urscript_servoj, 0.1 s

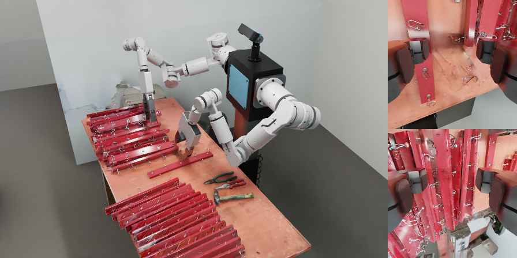R joints 164 -74 67 66 -117 119 -149, 514 -255 176, 3 43 -90, -2 90 43, 101. L joints -111 -115 144 -114 -15 121 -79, 391 -44 68, 7 -42 -90, 11 -90 43, 101. Camera 871 1474 1298, -28 -78 -56, -94 34 0
servoj([2.8538, -1.2912, 1.1693, 1.1511, -2.0358, 2.0773, -2.6037]) # right
rq_move(0) # right
servoj([-1.9451, -2.0124, 2.5175, -1.9918, -0.2644, 2.1165, -1.3721]) # left
rq_move(2) # left

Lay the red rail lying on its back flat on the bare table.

servoj([2.8520, -1.2947, 1.1684, 1.1544, -2.0333, 2.0796, -2.6024]) # right
servoj([-1.9271, -1.9960, 2.5266, -1.9884, -0.2605, 2.0913, -1.3567]) # left
